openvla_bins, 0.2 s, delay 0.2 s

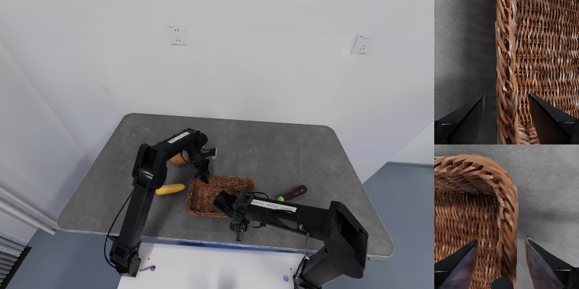R 83 288 756, 8 40 92, -8 92 -39, 44. L -46 161 876, 37 84 40, -5 45 -89, 43. Camera 799, 3 -68 -73

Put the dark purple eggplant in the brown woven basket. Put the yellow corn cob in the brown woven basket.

129 125 120 128 129 127 128 124 120 123 128 128 128 129
